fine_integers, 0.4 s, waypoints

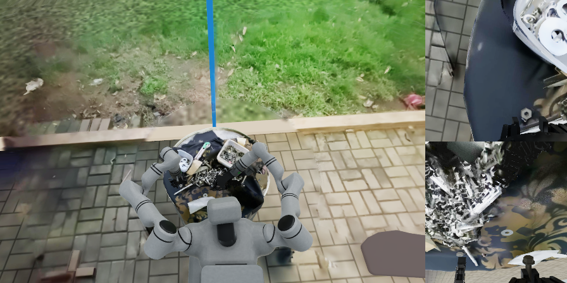R 284 39 93, -34 71 -62, -91 -42 1, 8. L 338 225 32, 0 -1 -100, 24 -97 0, 34. Camera -166 46 1204, 56 -1 -83, -4 -100 -2
28418,3886,9337,-20824,13305,10166,777,33760,22536,3165,31139,3756,-37,3377

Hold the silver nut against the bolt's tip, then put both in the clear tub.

28414,3873,9319,-20828,13310,10167,0,34680,22750,2454,31154,3772,-9,3312
